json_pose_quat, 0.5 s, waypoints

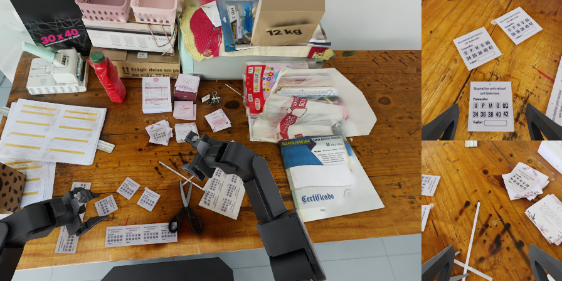R 453 -115 87, 33 64 -70, 88 -48 -2, 75. L 336 154 29, 30 -65 -70, -91 -41 -1, 68. Camera 148 -87 821, 44 -12 -89, -9 -99 8
{"right": {"position": [0.453, -0.115, 0.087], "rotation": [0.207, -0.793, -0.469, -0.330], "gripper": 0.075}, "left": {"position": [0.336, 0.154, 0.029], "rotation": [0.207, 0.774, -0.502, 0.327], "gripper": 0.068}}

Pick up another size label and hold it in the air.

{"right": {"position": [0.454, -0.119, 0.085], "rotation": [0.202, -0.795, -0.469, -0.327]}, "left": {"position": [0.336, 0.160, 0.025], "rotation": [0.204, 0.778, -0.499, 0.321], "gripper": 0.069}}
